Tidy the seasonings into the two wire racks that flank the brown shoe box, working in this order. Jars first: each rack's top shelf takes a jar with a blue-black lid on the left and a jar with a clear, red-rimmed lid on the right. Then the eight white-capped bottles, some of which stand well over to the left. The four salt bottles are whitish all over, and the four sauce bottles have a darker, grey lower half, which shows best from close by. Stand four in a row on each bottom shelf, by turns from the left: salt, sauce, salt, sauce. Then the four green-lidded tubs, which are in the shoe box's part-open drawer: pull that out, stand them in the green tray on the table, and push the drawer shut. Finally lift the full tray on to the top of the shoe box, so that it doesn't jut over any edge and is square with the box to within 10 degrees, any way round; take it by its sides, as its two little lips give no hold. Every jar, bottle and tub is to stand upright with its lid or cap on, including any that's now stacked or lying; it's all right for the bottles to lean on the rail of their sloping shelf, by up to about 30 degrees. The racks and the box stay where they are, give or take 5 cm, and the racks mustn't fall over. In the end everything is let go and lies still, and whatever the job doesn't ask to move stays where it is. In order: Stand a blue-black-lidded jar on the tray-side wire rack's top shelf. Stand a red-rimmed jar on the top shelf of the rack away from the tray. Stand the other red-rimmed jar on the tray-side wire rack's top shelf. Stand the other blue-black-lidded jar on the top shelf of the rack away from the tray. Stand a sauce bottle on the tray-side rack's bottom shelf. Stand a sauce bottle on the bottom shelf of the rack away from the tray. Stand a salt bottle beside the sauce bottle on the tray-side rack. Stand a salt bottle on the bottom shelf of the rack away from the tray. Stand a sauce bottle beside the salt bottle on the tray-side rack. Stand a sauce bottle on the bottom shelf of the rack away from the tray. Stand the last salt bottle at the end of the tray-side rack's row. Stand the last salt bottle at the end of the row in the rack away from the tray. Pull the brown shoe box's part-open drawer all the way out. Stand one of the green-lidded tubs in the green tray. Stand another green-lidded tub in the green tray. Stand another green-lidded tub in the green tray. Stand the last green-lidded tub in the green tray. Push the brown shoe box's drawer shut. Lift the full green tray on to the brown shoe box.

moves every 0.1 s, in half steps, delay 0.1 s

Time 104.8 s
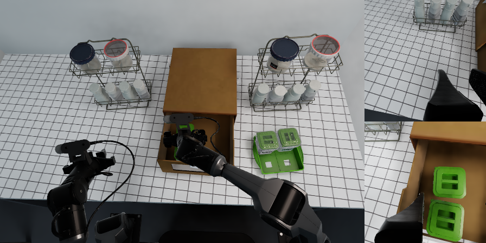C563 R485694335487582556599511507088 L418672311488571570599501517035

hold
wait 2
R502518511499502498500
R503538523495504495500
R502558535494506490500
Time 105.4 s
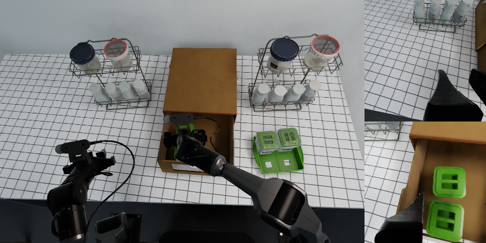C563 R485696335488582555599510507088 L418672311488571570599501517035

R506568543493508488500
R508566543491508488500
R509562539493506488500
R507552532492506490500
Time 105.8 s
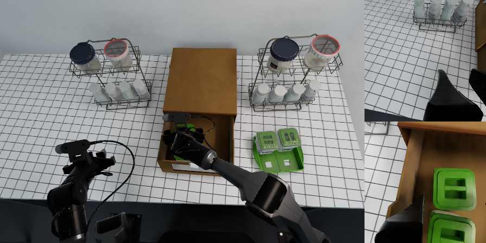C563 R485707342496585553600504503088 L418672311488571570599501517035

R506548528494504492500
R506530518495504497500
R506516508
R505506503
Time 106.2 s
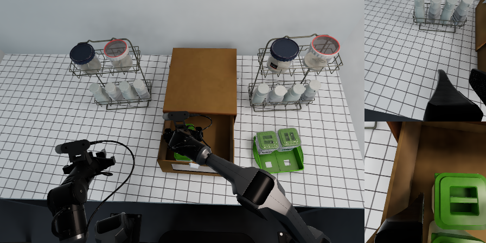C563 R485712345499586551600501501088 L418672311488571570599501517035

R503502503
R503502503
R504504501
R504506501498500500460
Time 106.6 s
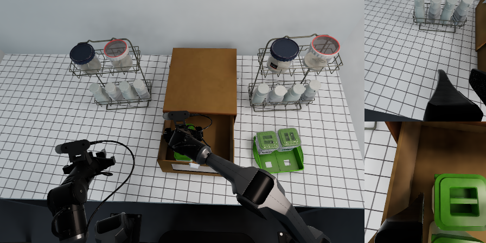C563 R485712345499586551600501501088 L418672311488571570599501517035

R504504501498500500460
R502504500498500500460
R502504499498500500460
R502504500500500500460
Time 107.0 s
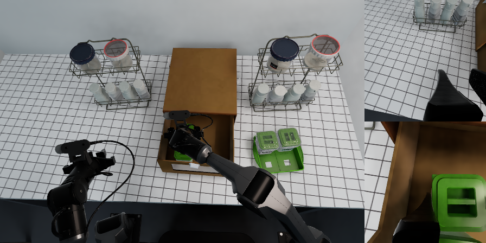C563 R485712346499586550600501500071 L418672311488571570599501517035

R500502500500500500460
R502480499
R504458499
R511428496506504501490
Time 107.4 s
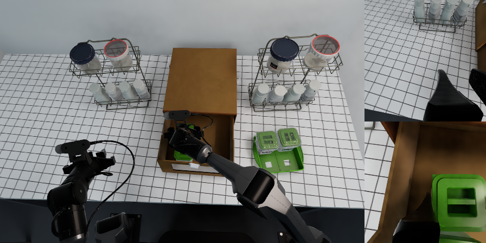C563 R486712345499587550600501501071 L418672311488571570599501517035

R517398496513508507490
R529368492522512513490
R540348487525512516490
R564346472523512518490
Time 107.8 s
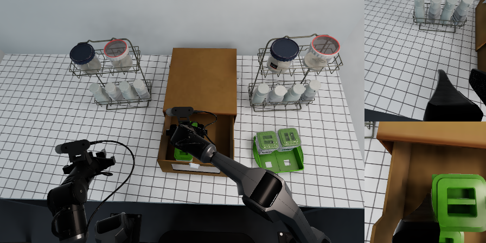C563 R491698343501585553600503495071 L418672311488571570599501517035

R583352460519510517490
R605372449511504513490
R621392448506500510490
R636418448501496504490
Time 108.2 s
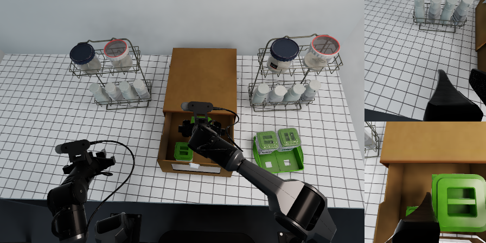C563 R507679335498583556599508491071 L418672311488571570599501517035

R639440442500492502490
R641466441496488499490
R641482441496486499490
R632508445496482499490
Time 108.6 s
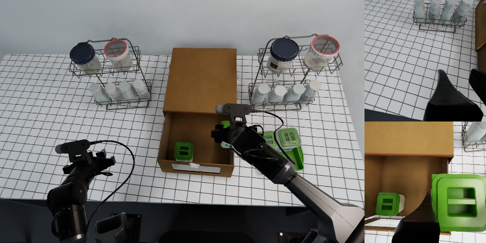C563 R533674324499586551600505493071 L418672311488571570599501517035

R625526447497480497490
R613552457499480498490
R603570465501482496490
R580576482505486497490
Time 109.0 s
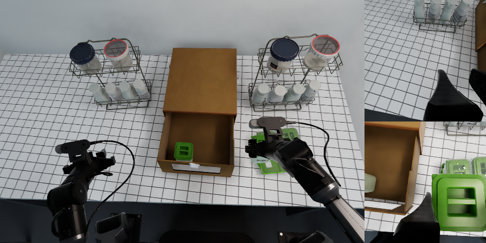C563 R555684314498590543600502502071 L418672311488571570599501517035

R561574496511488498490
R536554513514490501490
R522538522518494502490
R507512524518496504490
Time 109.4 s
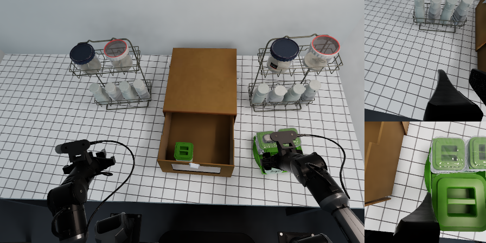C563 R565698312497591542600500507071 L418672311488571570599501517035

R501496523516498504490
R497488520512498503490
R494486517510500502490
R494486515510500502490
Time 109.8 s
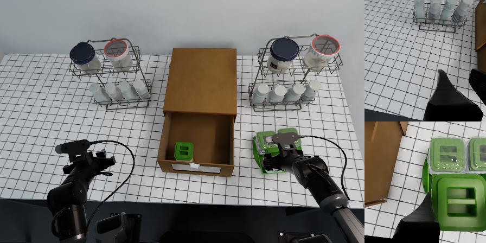C563 R565699313497590544600500508071 L418672311488571570599501517035

R494486515510500502490
R495488513508500502490
R496490509506500501490
R497492505
